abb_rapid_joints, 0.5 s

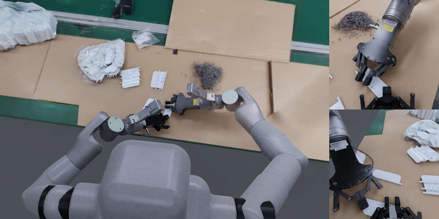R joints 46 34 -77 -64 46 -16 52, 420 -16 15, 1 94 -34, 100 -1 -1, 11. L joints -2 33 35 -111 -15 35 -24, 365 -9 12, 41 -72 -56, -87 -49 -1, 0. Camera -15 -25 1175, 34 2 -94, 7 -100 0
T_ROB_R: MoveAbsJ [46.2,34.1,-77.5,-63.7,45.5,-16.0,51.8], vmax, fine, tool0;
T_ROB_R: g_MoveTo 11.5;
T_ROB_L: MoveAbsJ [-2.4,32.7,34.6,-111.4,-14.6,34.9,-24.3], vmax, fine, tool0;
T_ROB_L: g_MoveTo 0.0;

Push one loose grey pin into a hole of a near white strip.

T_ROB_R: MoveAbsJ [48.2,43.0,-76.2,-85.9,45.6,9.4,29.0], vmax, fine, tool0;
T_ROB_R: g_MoveTo 11.2;
T_ROB_L: MoveAbsJ [-2.5,33.0,34.2,-112.6,-14.9,36.3,-24.6], vmax, fine, tool0;
